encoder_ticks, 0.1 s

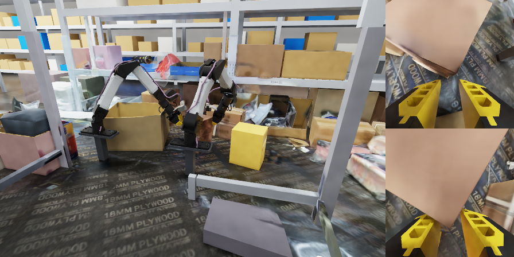R joints -19 124 83 -61 -23 -117, 349 -324 181, -5 42 -90, 99 10 0, 32. L joints -43 124 71 -5 31 32, 292 -119 177, -1 -69 -73, -99 -6 8, 32. Camera -907 -541 665, 89 25 -38, 28 -96 0
1834,3456,2995,1359,1791,713,32,1558,3458,2858,1992,2399,2414,32

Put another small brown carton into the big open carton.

1846,3450,2976,1364,1781,737,24,1556,3456,2866,1985,2394,2400,24
